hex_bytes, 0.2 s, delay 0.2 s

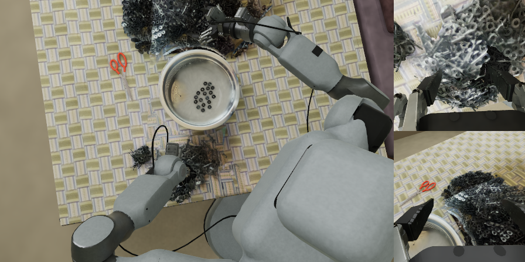R 4 1226 564, -75 56 37, 45 1 89, 100. L -73 1423 57, -1 100 1, 99 1 -12, 71. Camera 1482, 1 99 15, 100 -1 0

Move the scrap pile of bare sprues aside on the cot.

8008008008008008000007FE7EE82A8097FC7FD54A
